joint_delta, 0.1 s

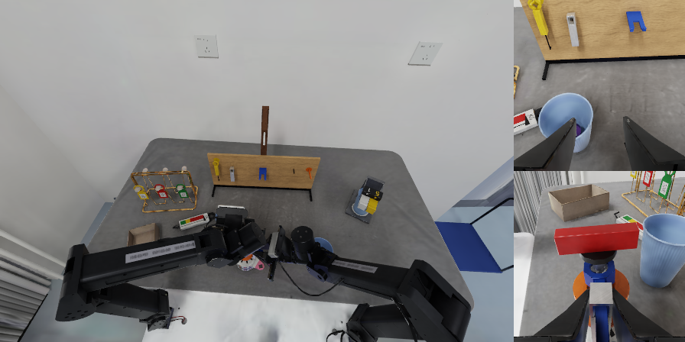R joints 48 78 27 28 -29 -14, 192 26 129, 18 91 -38, 98 -19 0, 16. L joints -65 77 62 -44 -51 -50, 252 83 221, 84 4 -55, 2 -100 -3, 38. Camera -101 2 845, 67 4 -75, 7 -100 1

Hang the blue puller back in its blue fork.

R500500500500500500484 L289498493301347235499
